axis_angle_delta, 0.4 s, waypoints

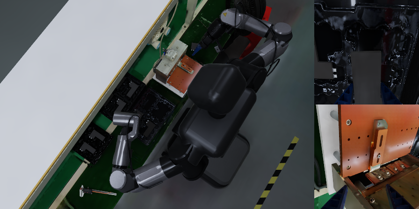R 245 -348 203, 20 60 -78, -13 80 58, 49. L 301 191 152, 0 -8 -100, 100 5 0, 31. Camera 139 212 1341, 9 -14 -99, -82 -57 0

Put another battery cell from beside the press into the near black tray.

right position: 1.3 -6.9 -6.1; rotation: -0.93 -0.10 0.35 17.3; gripper: 5.0
left position: 0.5 0.6 -1.3; rotation: 0.70 -0.05 -0.71 6.9; gripper: 2.0
